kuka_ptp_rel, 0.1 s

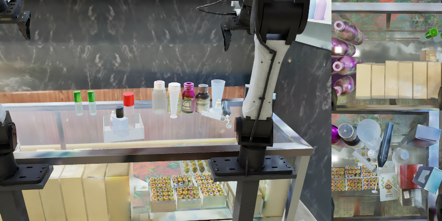R joints -11 77 90 -79 -5 -10, 281 -349 271, 41 1 -91, 1 -100 0, 94. L joints 13 77 99 -85 6 10, 273 356 309, 46 0 -89, 2 -100 1, 98. Camera -561 -50 409, 92 -6 -39, -7 -100 0

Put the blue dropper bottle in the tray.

R: PTP_REL {A1 1.11, A2 -0.42, A3 -2.98, A4 2.29, A5 0.21, A6 0.92}
R: GRIP(84.5)
